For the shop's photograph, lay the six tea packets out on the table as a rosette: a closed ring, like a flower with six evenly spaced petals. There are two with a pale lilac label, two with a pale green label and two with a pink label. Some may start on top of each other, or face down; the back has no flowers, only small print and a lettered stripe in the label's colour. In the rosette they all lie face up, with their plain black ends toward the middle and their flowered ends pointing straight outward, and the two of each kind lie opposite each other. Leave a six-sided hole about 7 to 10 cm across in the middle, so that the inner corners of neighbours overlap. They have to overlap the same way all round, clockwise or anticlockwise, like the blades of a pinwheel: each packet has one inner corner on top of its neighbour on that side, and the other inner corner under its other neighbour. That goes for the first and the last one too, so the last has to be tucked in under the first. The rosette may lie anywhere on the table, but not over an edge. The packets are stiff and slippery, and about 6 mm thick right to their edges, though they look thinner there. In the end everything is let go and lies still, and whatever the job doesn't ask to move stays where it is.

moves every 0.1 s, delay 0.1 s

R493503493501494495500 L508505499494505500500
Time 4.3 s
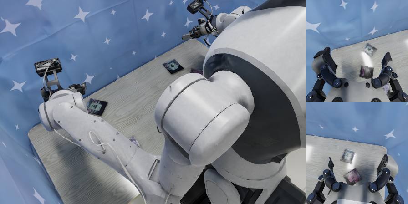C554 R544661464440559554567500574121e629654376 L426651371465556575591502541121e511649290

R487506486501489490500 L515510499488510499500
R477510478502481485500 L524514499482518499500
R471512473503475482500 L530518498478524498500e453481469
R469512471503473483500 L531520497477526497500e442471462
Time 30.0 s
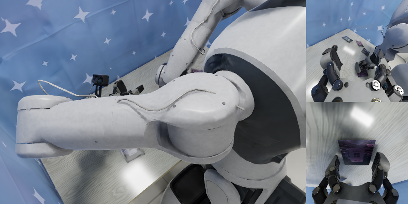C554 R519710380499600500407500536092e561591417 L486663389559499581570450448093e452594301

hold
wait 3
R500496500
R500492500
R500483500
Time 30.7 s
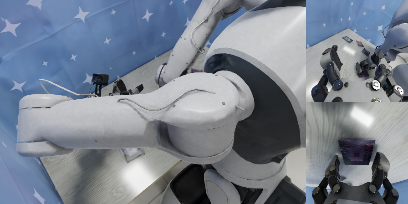C554 R519709380499600500407500536092e561590418 L485664389559499581570450448093e452594302

R500478500
R508474507501495501500e511482514
R518473515503489501500e516476518
R531480525504483501506
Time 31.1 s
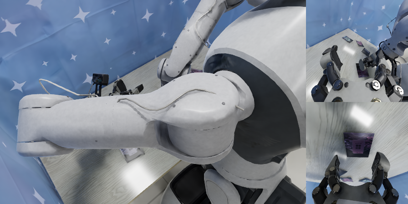C554 R521701381499600501405499530092e564584421 L485664389559499580570450448093e452594302

R539486531505477502506
R546493535506476501508
R546496534507477500505
R546500534507477499505
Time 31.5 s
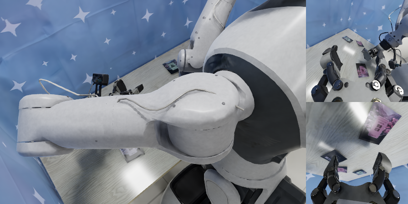C554 R536696393495600508400495497100e572573428 L485664389559499580570450448093e452594302

R546502533507476499500
R543504531507479498500
R540505527506482498500
R529503520504487499500
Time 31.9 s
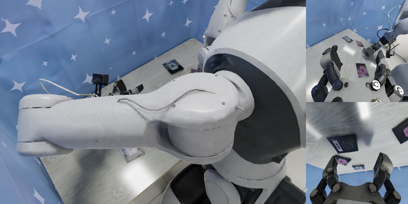C554 R552697406491598515407497464103e578567432 L485664389559499580570450448093e452594302

R521501513503492498500
R509499506501496499500
R504499502
hold
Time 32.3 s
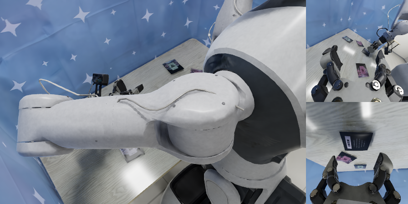C554 R559698410491598518411500454103e580565432 L485664389559499580570450448093e452594302

hold
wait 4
R500511500500501500500
R499523500500502500500
R500526500
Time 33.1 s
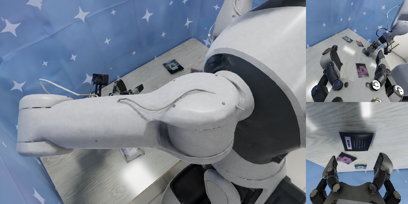C554 R559700411490598518411499455103e579567432 L485664389559499580570450448093e452594302

R501523499
R501517499
R501513499
R500509500
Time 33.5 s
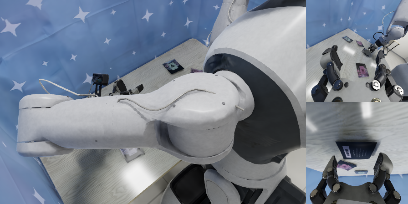C554 R559708411491598517411500455103e577575432 L485664389559499580570450448093e452594302

R500506500
R500503500501500500467
R500501500501500500467
R500501499500500500478
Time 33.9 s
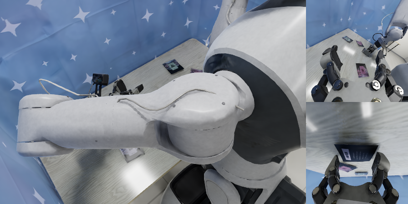C554 R559710411491598518411500455089e576576432 L485664389559499580570450448093e452594302

R501501499500500500484
R501501499500500500485
R501501499500500500485
R501496499
R501492499
R500484500
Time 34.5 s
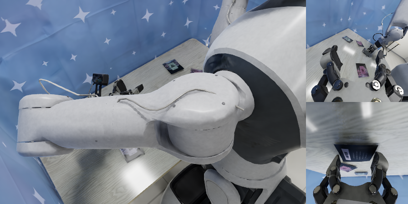C554 R559709411491598518411500455084e577576432 L485664389559499580570450448093e452594302

R499479501500500500488
R498485501
R498494502
R500500500
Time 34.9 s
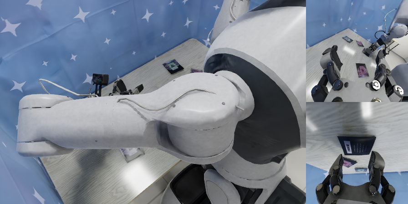C554 R559703411491598518411500455071e578571432 L485664389559499580570450448093e452594302

hold
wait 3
R500498500500500500522 L510500488
R500497500500500500522 L520500475
R500488499493500497525 L521500473
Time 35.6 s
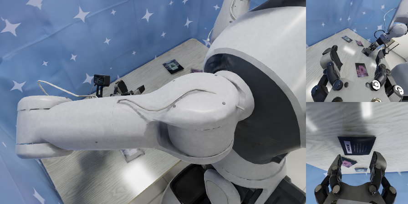C554 R559703410491598518411500455084e578570432 L488664386559499580570451448093e452594300

R500480497487499493513 L516500479
R496482502489499495508 L509500489
R495490503492500497500 L503500496
R498497502496500498500
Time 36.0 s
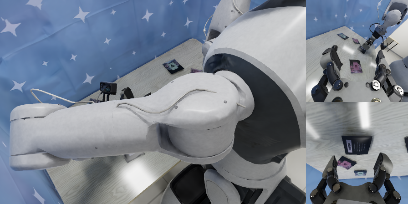C554 R560698408499600502411500454103e582563433 L493664380560499580569450448093e452593295

R498499503
hold
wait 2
R500511503
R500522504500501500500
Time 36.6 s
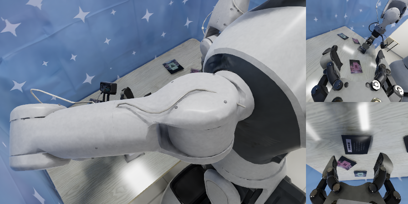C554 R559698409500600500411500454104e583563433 L493664379559499580570450448093e452593295

R501525501
R501523499
R501517498
R501513498
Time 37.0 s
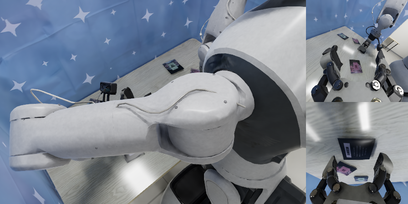C554 R559707410500600500411500455104e580570434 L493664379559499580570450448093e452593295

R500508499
R500506499
R500503499500500500466
R500502499500500500466
